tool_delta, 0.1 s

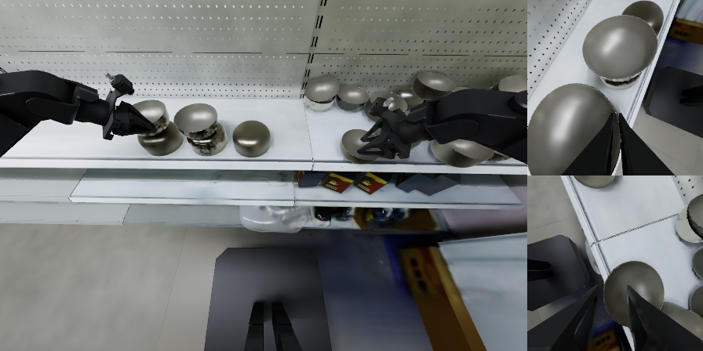R 277 331 283, -40 86 32, 42 -14 90, 40. L -311 314 328, 53 78 33, 40 11 -91, 8. Base. Camera 428, 0 87 49, 100 0 0

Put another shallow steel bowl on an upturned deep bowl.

R500500500500500500502 L500499499500500500492 B500500500
